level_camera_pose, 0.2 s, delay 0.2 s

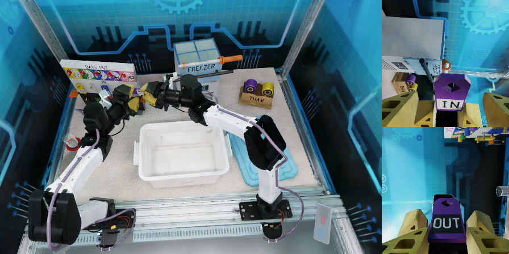R -168 643 549, -98 2 21, 2 100 0, 29. L -206 644 547, 49 1 87, -5 -100 4, 59. Camera 945, 0 85 53, 100 0 0
R458661387402502521502600500029 L448661387549501587495400504059

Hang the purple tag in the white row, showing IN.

R458661387402502521502600500024 L449661388553498585497400499060
